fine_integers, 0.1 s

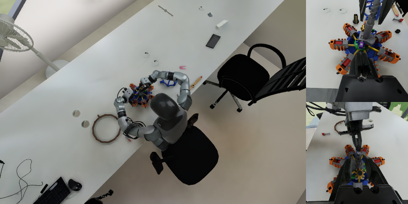R 325 -34 144, 15 86 -50, 98 -18 -1, 27. L 339 26 99, 3 -79 -61, -100 -4 0, 0. Camera -76 196 1235, 23 -20 -95, -68 -74 -1
32498,-3419,14415,-17414,-14524,-10054,2705,33861,2627,9850,17131,-16398,8406,0

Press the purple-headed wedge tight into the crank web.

32501,-3398,14397,-17414,-14514,-10051,2780,33762,2112,9330,17176,-16404,8353,0
